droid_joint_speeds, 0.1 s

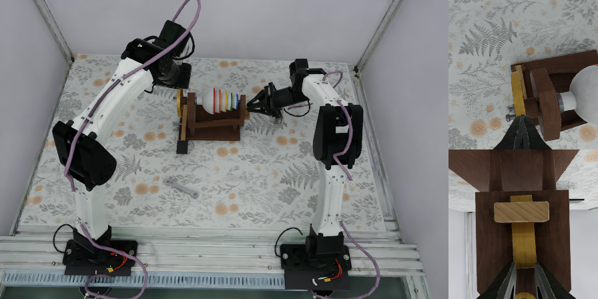R joints 4 129 105 -57 -62 99, 445 -119 124, 0 89 -46, -100 0 0, 15. L joints -29 113 122 -67 -10 -16, 440 104 249, 53 -8 -85, -16 -99 0, 0. Camera -188 -18 956, 49 -2 -87, 1 -100 3

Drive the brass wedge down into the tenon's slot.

[-0.08, 0.04, 0.22, -0.35, 0.03, -0.18, 1.00, 0.00, 0.00, 0.00, 0.00, 0.00, 0.00, 1.00]
